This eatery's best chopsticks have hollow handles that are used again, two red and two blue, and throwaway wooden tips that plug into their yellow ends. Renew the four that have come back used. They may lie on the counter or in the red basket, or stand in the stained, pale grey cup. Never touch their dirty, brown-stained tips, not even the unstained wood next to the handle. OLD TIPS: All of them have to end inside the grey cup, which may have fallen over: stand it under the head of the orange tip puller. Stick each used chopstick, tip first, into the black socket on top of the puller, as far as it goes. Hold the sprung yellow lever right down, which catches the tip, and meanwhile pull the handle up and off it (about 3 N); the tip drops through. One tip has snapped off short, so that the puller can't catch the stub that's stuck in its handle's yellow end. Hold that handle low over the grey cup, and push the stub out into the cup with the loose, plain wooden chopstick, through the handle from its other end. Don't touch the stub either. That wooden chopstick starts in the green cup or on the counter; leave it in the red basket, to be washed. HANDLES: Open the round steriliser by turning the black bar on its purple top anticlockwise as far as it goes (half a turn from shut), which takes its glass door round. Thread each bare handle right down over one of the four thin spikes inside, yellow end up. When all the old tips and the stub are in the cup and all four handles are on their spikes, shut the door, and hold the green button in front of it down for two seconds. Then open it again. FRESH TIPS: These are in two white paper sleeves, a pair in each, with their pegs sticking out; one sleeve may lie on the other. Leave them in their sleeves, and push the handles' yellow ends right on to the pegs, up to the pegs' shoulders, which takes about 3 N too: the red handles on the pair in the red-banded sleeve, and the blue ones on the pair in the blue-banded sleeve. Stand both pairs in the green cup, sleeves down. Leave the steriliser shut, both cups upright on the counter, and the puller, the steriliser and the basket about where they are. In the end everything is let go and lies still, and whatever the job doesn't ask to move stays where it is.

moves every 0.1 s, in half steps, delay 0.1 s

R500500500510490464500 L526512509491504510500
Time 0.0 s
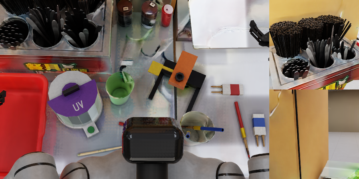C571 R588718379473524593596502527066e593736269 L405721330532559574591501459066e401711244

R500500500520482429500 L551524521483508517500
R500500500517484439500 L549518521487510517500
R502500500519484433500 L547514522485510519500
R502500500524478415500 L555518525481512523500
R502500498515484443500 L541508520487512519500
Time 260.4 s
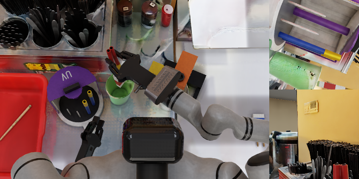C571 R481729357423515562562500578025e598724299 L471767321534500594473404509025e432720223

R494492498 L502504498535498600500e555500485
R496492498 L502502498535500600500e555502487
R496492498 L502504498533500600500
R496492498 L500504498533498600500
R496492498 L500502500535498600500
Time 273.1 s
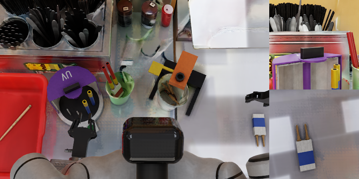C571 R598778338486598512402484515055e626673284 L459781329508512599600500492025e452724223

R538540502491486486500
R538542502491488486500
R522528503493492490500
R510526503494492494500
R504528502496494496500
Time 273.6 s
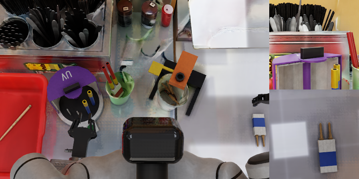C571 R606786338495600504400495506055e625678290 L459781329508512599600500492025e452724223

R502528500496496496500
R502522502498496496500
R502516502498496496500
R502514500
R500514502498498498500
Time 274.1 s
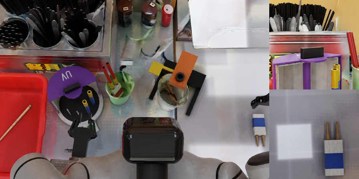C571 R607791338499600501400499503055e624682293 L459781329508512599600500492025e452724223

R502516502
R502514502498498498500
R500508500
hold
hold
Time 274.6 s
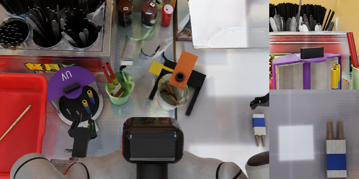C571 R607794338500600500400500503055e623684294 L459781329508512599600500492025e452724223

hold
R499508478
R498516456
R503524440
R505524446
R506516468 Le480500499
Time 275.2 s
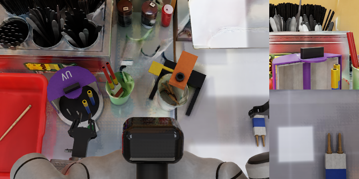C571 R606798328500600500400500502055e625685290 L459781329508512599600500492025e451724223

R505522488 L501500512e478504505
R504530498 L501502522
R498534496 L503500526
R498526496 L503500520
R498514498 L501500518
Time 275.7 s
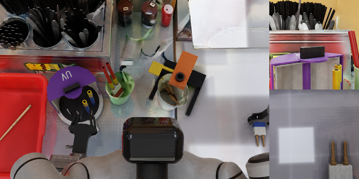C571 R607804327500600500400500502055e625688288 L459782332508513599600500492025e448725224

R500506498 L501500518e484506507
R502504500 L501498516e482506507
R502504500 L501498512
L501500512
R500502498 L501498512
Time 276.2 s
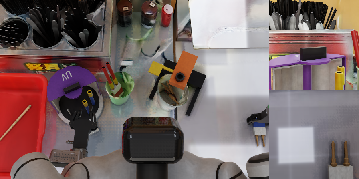C571 R606805327500600500400500502055e625689288 L459782336508512599600500492025e446727226

R502504498 L501498514
R500504498 L499498510
L500498504e486502503
Le486500501
R502500500500500500460 L502498500500500500475
